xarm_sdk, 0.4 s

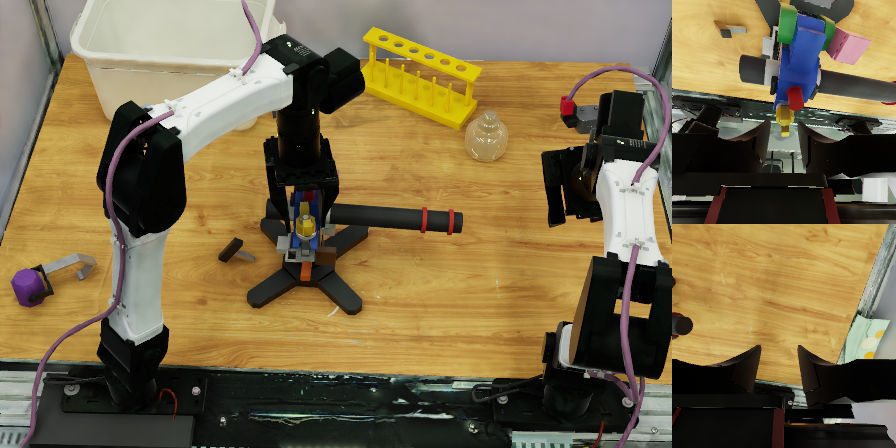R 239 -325 157, 56 9 -82, 17 -99 1, 55. L 200 68 185, -2 0 -100, 19 -98 -1, 42. Camera -668 0 1199, 64 2 -77, 3 -100 0
right.set_servo_cartesian([239.0, -324.9, 157.5, 179.5, -34.8, 10.0])
right.set_gripper_position(522)
left.set_servo_cartesian([199.8, 68.0, 184.9, -179.6, 1.2, 10.9])
left.set_gripper_position(404)

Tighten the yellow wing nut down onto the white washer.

right.set_servo_cartesian([238.9, -324.9, 157.4, 179.6, -34.7, 10.0])
right.set_gripper_position(528)
left.set_servo_cartesian([199.9, 66.4, 173.0, -178.0, 0.2, 10.0])
left.set_gripper_position(409)
